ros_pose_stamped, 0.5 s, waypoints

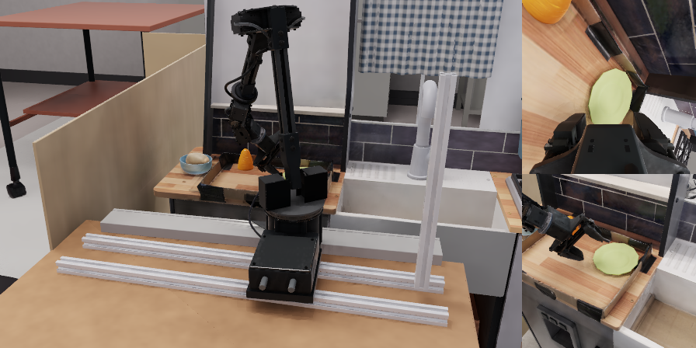R 294 62 54, 49 -50 -71, 43 -57 70, 53. Camera -806 -104 483, 91 18 -38, 19 -98 0
pose: {position: {x: 0.2939, y: 0.0616, z: 0.0542}, orientation: {x: 0.871, y: 0.312, z: 0.159, w: 0.344}}
gripper: {position: 0.0528}

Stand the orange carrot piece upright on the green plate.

pose: {position: {x: 0.3488, y: 0.1370, z: 0.0849}, orientation: {x: 0.947, y: 0.194, z: 0.155, w: 0.202}}
gripper: {position: 0.0531}
